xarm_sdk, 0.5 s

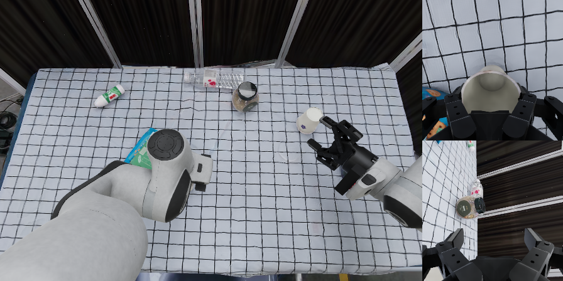R 546 -304 193, 73 66 -20, 32 -6 94, 85. L 426 63 64, 0 1 -100, -99 13 0, 62. Camera 261 -35 858, 35 2 -94, 3 -100 -1
right.set_servo_cartesian([545.6, -304.2, 193.0, 102.1, -14.9, 129.0])
right.set_gripper_position(850)
left.set_servo_cartesian([426.0, 62.7, 63.8, 179.9, 0.3, -97.4])
left.set_gripper_position(624)

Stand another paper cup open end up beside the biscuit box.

right.set_servo_cartesian([551.4, -307.5, 187.5, 112.4, -57.6, 113.1])
left.set_servo_cartesian([427.1, 63.2, 73.9, 180.5, -0.8, -97.0])
left.set_gripper_position(845)
